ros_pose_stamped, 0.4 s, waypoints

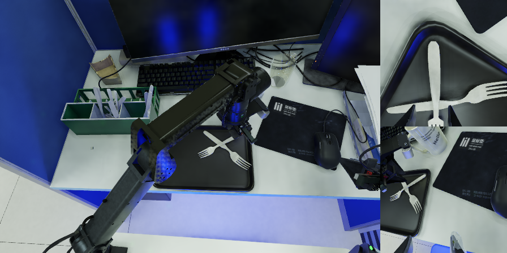R 209 -278 204, 65 47 -59, 17 -86 -49, 30. L 354 -40 65, 0 0 -100, -84 -54 0, 27. Camera -2 3 723, 49 11 -87, 7 -99 -9
right_pose: {position: {x: 0.2090, y: -0.2778, z: 0.2037}, orientation: {x: -0.892, y: 0.013, z: -0.363, w: 0.268}}
right_gripper: {position: 0.0301}
left_pose: {position: {x: 0.3538, y: -0.0402, z: 0.0650}, orientation: {x: -0.877, y: 0.481, z: 0.000, w: 0.001}}
left_gripper: {position: 0.0272}

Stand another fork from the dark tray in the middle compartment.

right_pose: {position: {x: 0.2090, y: -0.2777, z: 0.2035}, orientation: {x: -0.892, y: 0.013, z: -0.363, w: 0.268}}
right_gripper: {position: 0.0300}
left_pose: {position: {x: 0.3581, y: -0.0470, z: 0.0138}, orientation: {x: -0.877, y: 0.481, z: -0.002, w: 0.001}}
left_gripper: {position: 0.0276}
